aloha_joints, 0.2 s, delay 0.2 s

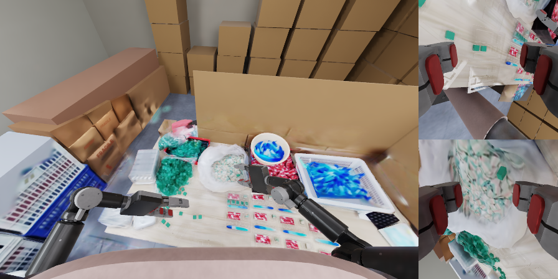R joints -84 97 -115 66 5 -32 -90, 569 -206 85, 57 37 -74, -72 -21 -66, 90. L joints -81 -97 103 -111 -29 86 -27, 325 152 151, 13 -64 -75, 14 -74 66, 106. Torso joints 249. Base. Camera 79 -1 943, 68 -1 -73, -1 -100 1
[-1.422, -1.688, 1.800, -1.930, -0.510, 1.507, -0.466, 1.00, -1.462, 1.688, -2.015, 1.148, 0.085, -0.559, -1.579, 0.84, 0.249, 0.000, 0.000, 0.000]

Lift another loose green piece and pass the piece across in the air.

[-1.421, -1.688, 1.800, -1.930, -0.510, 1.507, -0.466, 1.00, -1.524, 1.654, -2.026, 1.399, 0.069, -0.740, -1.550, 1.00, 0.249, 0.000, 0.000, 0.000]
